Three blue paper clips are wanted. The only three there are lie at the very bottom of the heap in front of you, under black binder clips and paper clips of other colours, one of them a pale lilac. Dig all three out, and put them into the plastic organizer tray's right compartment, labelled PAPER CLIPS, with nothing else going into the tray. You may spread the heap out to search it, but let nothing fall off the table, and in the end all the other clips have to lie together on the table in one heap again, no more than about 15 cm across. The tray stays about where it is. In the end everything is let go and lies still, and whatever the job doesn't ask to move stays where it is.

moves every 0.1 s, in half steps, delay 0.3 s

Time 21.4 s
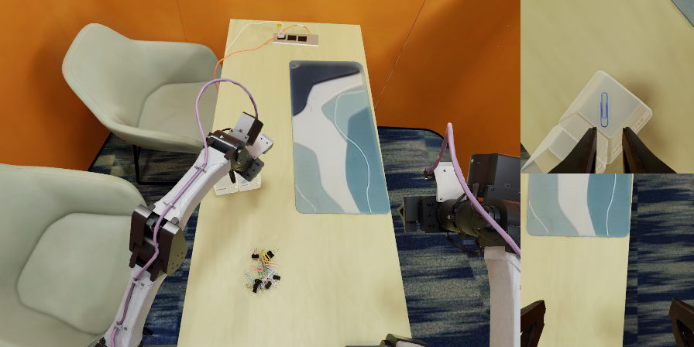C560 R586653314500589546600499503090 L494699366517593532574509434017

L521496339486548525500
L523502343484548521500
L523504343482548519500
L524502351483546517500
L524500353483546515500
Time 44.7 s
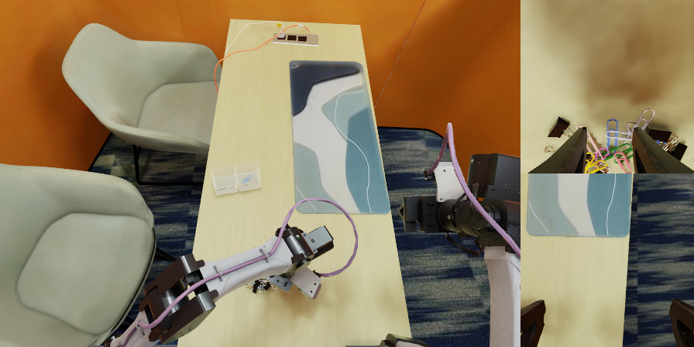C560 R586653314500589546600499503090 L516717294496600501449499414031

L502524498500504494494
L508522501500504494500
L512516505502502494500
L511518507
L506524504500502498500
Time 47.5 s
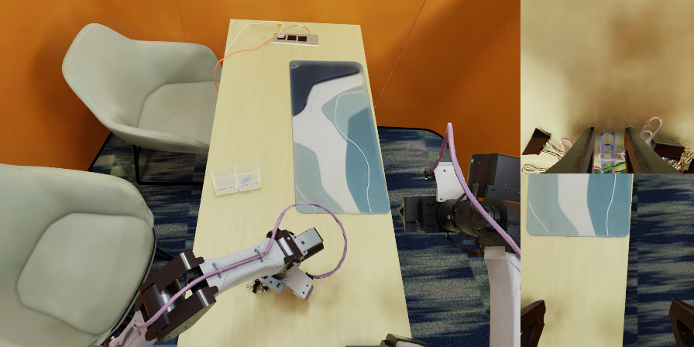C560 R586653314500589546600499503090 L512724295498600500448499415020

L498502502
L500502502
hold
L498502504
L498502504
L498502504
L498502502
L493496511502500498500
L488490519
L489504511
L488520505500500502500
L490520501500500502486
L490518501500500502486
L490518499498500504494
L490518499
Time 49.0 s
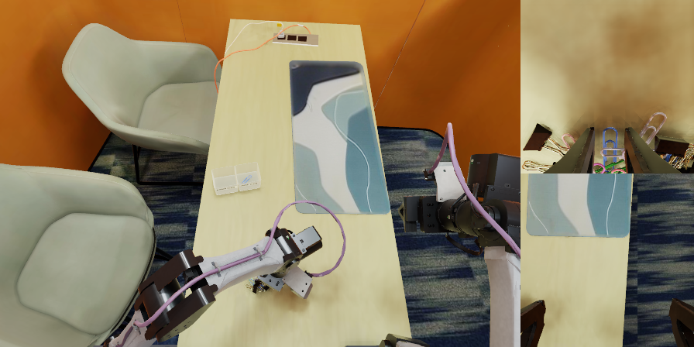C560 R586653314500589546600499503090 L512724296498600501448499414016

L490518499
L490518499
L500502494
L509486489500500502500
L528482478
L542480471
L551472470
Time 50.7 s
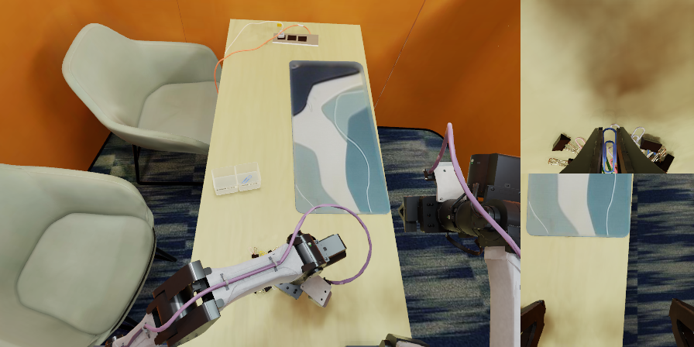C560 R586653314500589546600499503090 L521715290496600501448499415009

L500490500
L500490500
L500490500
L500490500
L500490500
L500490500
L500490500
L500490500
L502490500
L502490500
L502490500
L508472501
L512454497
L509446515504488494500
L500452530506478495500
L477460564511456493500
L464454601515438489500
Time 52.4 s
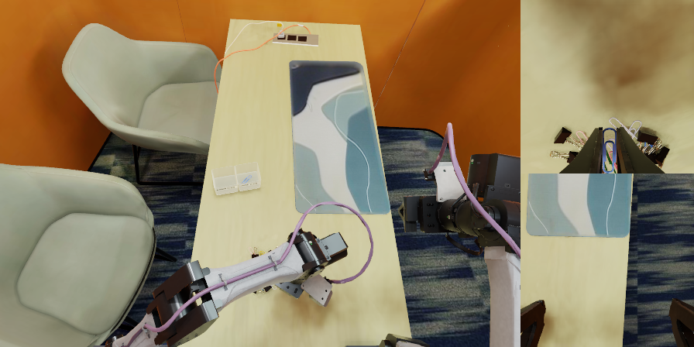C560 R586653314500589546600499503090 L522712290497600501448499414009

L455440637520420482500
L453428655524412476500
L459420661527408468500
L467420662529406464500
L467426662527406462500
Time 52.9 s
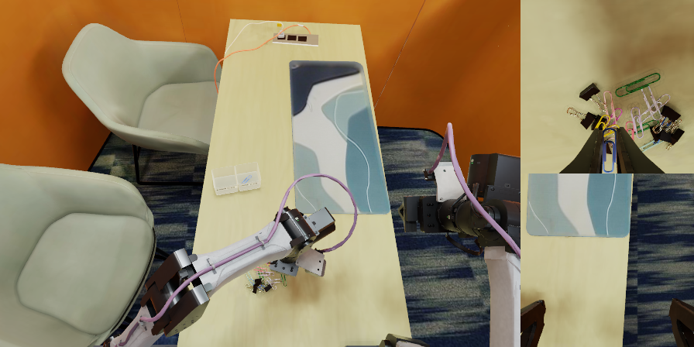C560 R586653314500589546600499503090 L515708304497600503478503402009

L467434664527404460500
L464448668524404458500
L462468669520406455500
L464490666516410455500
L467506656512416457500
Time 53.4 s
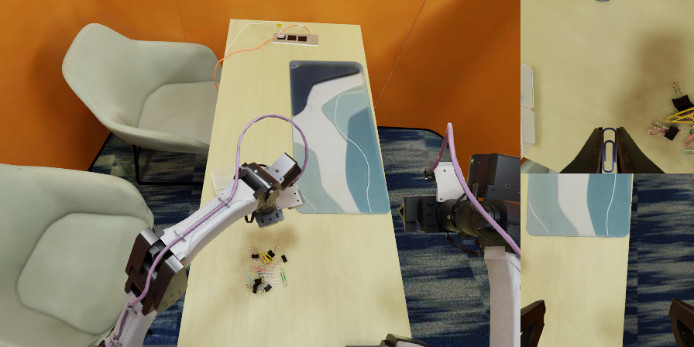C560 R586653314500589546600499503090 L504697334509598518539513409009

L477518633509434463500
L487518613509450467500
L497520586508470475500
L502522568507484483500
L508514547507494489500
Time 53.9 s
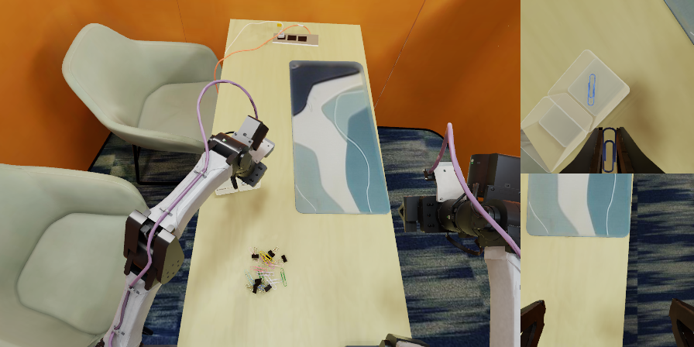C560 R586653314500589546600499503090 L493696363515593532583506444009

L511506533507498493500
L512498523507500493500
L510496519506500495500
L507500517504500494500
L507500517506500497500
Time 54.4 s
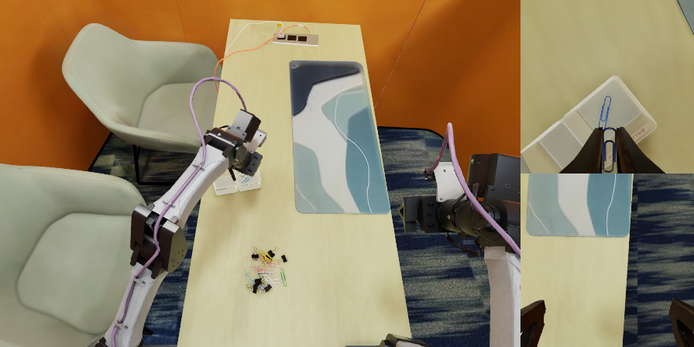C560 R586653314500589546600499503090 L492699371518592534588501452009

L507500517506500497500
L505500516506500497500
L507500517506500497500
L505500516506500497500
L507500517506500497500
L507500517506500497500
L507502517506500497500
L507502517506500497500
L505524516504500498500
L503546516502500498500
L503556518500500500500
L504556522498500500500
L506554525498500500500
L504554524498500500500
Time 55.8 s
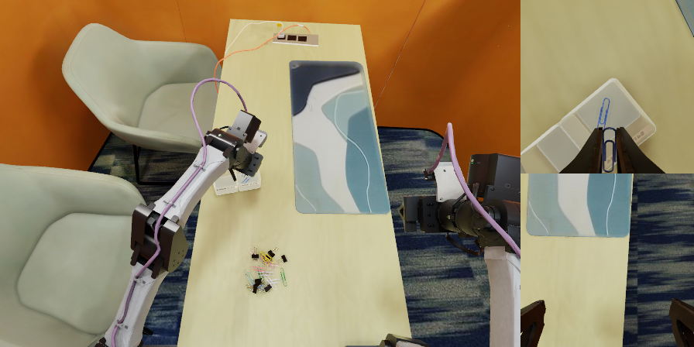C560 R586653314500589546600499503090 L492702371518592534588500452009

L501550516496500502500
L501544514
L503534514498500500500
L503528514
L503520514500500500509
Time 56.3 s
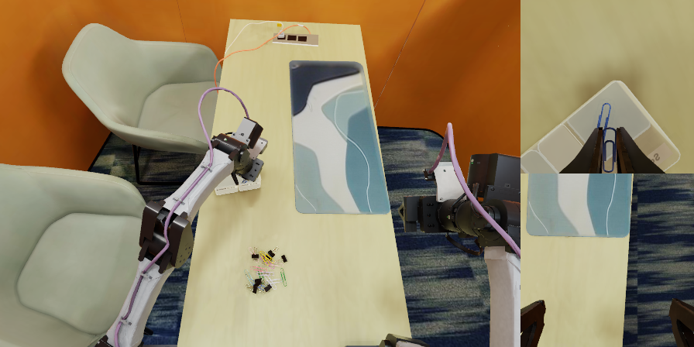C560 R586653314500589546600499503090 L492712372516594529588500452009

L501516512502500500509
L501510512502500498507
L499508512
L499508512
L499508510
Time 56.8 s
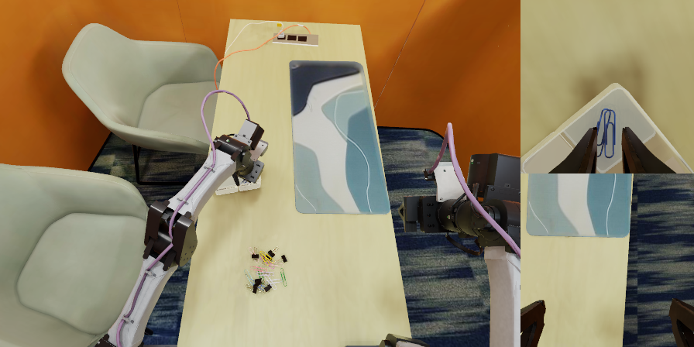C560 R586653314500589546600499503090 L493715372515595527588500452017

L503476514510500495500
L505442518517500491500
L503410514521500490500
L507368515527500486500
L505360490521488488500
L505374466511478489500
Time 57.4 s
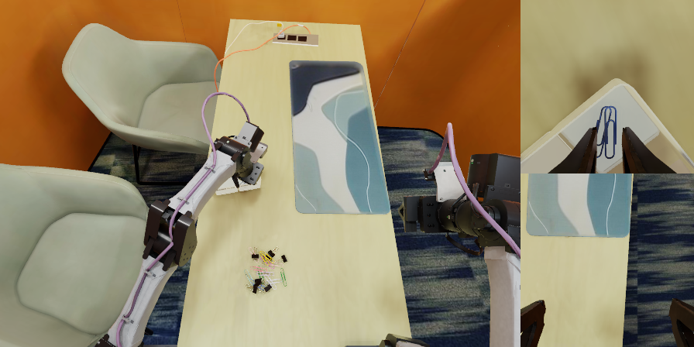C560 R586653314500589546600499503090 L492717371514596526588500452017

L500404424497464490500
L497430389485454491500
L495460361479446490505
L496472355479438490505
L490490351479434492505
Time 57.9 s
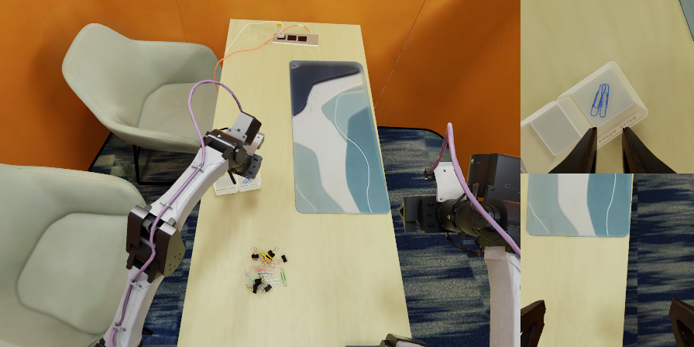C560 R586653314500589546600499503090 L491698364517594530592496462017

L488502353478430494500
L484512350476428498500
L484514348476428500500
L486512356480428502500
L487512361480430502500
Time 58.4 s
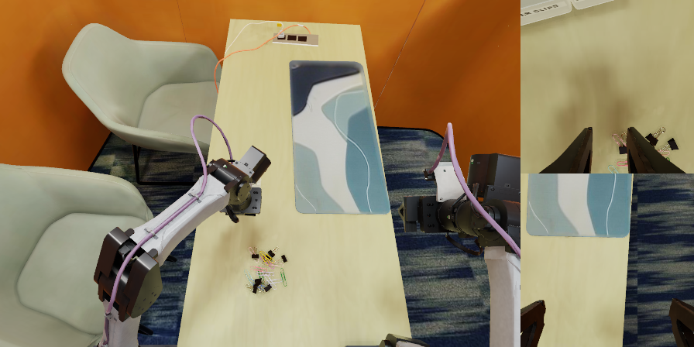C560 R586653314500589546600499503090 L490698330509599514600491497023

L496520381484434505505
L500530400486440505505
L512550433492456503500
L519562459496470500500
L527558488502482496500
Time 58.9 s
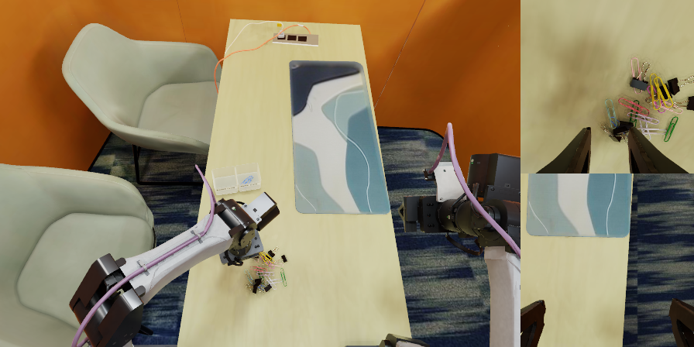C560 R586653314500589546600499503090 L488703302502600501594498535027

L530556502502490496500
L520544506502494498500
L510528503
L502516500
L500512498
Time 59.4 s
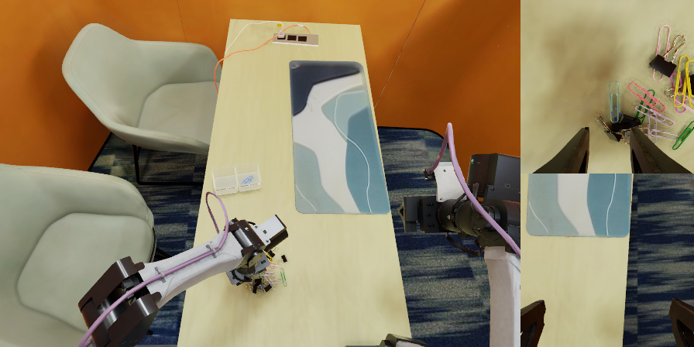C560 R586653314500589546600499503090 L492712294501600498588501548028

L498512498
L498512496
L498512496
L496512496
L498512496
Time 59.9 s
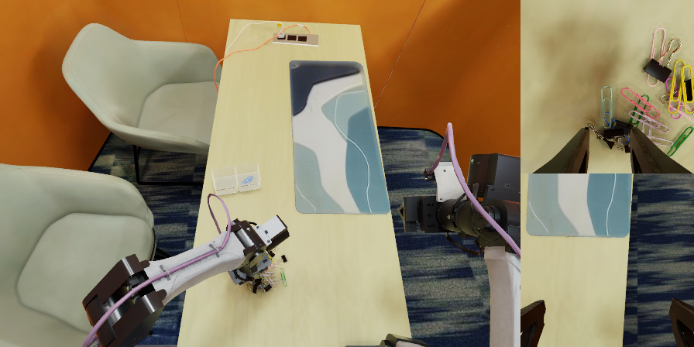C560 R586653314500589546600499503090 L493713295502600498587499549028

L498512496
L496512496
L498512496
L496512496
L500526496502506502500
L502538496504512502500
L500552494502512502491
L498560494502512504491
L496558496502508504494
L496552498502508504500
L498542500504506502500
L496538502504506502500
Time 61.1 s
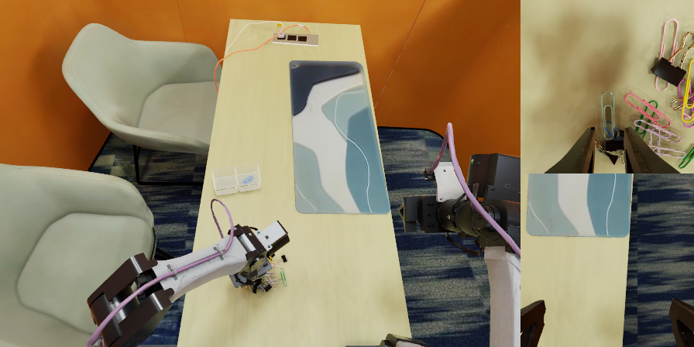C560 R586653314500589546600499503090 L493719294501600498588500547019

L492532497502504504500
L488528495500504506500
L488524495499504508488
L488524495499504508488
L484524495499504508494
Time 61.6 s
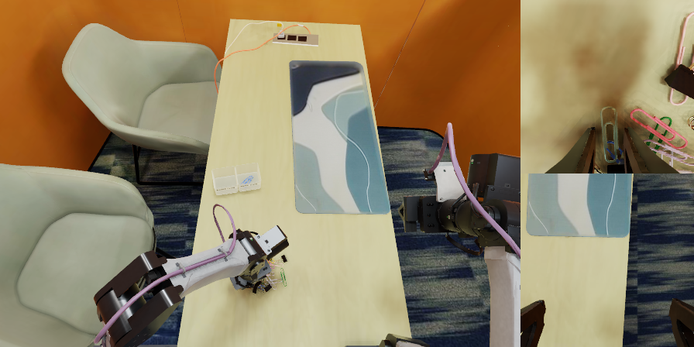C560 R586653314500589546600499503090 L493724293502600498589499546019

L484524495499504508500
L484524495499504508500
L484524495499504508500
L489492509502502504500
L492458523506500500500
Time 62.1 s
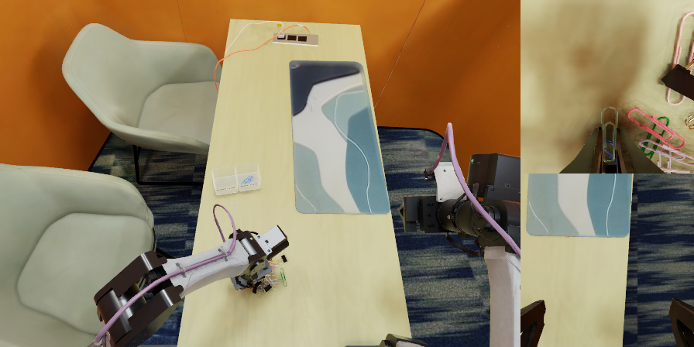C560 R586653314500589546600499503090 L494724294502600498589499546009

L494462524504490502500
L496470526502480504500
L506474529502460502500
L510480527502444504500
L514486525502438504500
L514490525502436504500
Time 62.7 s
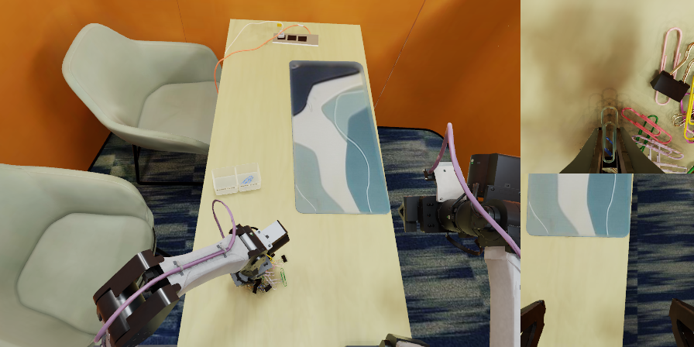C560 R586653314500589546600499503090 L494721296502600498587499549009

L512496523502444502500
L510502523502454502500
L508514523504470500500
L508522525504482500500
L506516521504490500511
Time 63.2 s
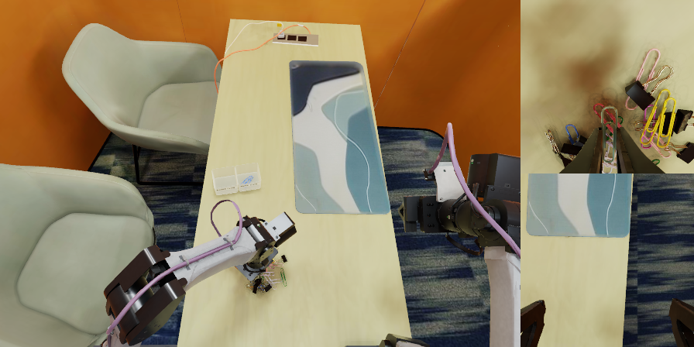C560 R586653314500589546600499503090 L498719300503600500567499574009

L506508521504494498511
L505498518506496498508
L505494518506496498500
L505494516506496498500
L505494516506496498500
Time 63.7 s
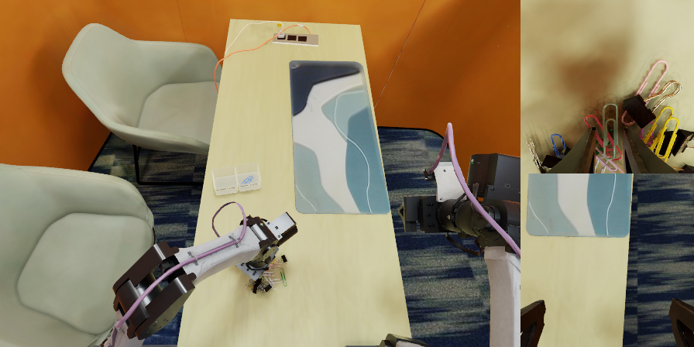C560 R586653314500589546600499503090 L499722301502600499560500580019

L502474506502496500500
L498452496500496502500
L487428485
L474412476500496500500
L457410462500494498500
